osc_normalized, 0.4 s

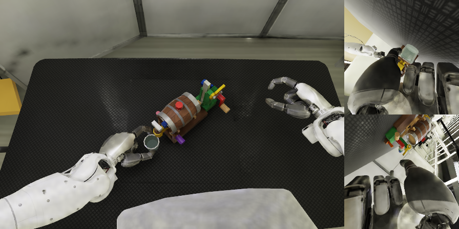R 547 -247 146, 29 82 -49, -95 31 -2, 35, tips -42 -75 200, -38 -115 199, -18 -77 99, 1 -78 93, 19 -85 82. L 419 127 35, 16 -71 -69, 98 22 1, 45, tips -51 72 198, -51 129 200, -21 74 101, -1 77 95, 18 83 84. Camera 176 52 786, 42 0 -91, 1 -100 0

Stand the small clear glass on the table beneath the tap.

[0.000, 0.000, 0.000, 0.000, 0.000, 0.000, 0.22, 0.000, 0.000, 0.000, 0.000, 0.000, 0.000, 0.000, 0.000, 0.000, 0.000, 0.000, 0.000, 0.000, 0.000, 0.000, 0.024, -0.024, -0.006, -0.012, -0.018, 0.000, 1.00, 0.000, 0.000, 0.000, 0.000, 0.000, 0.000, 0.000, 0.000, 0.000, 0.000, 0.000, 0.000, 0.000, 0.000, 0.000]
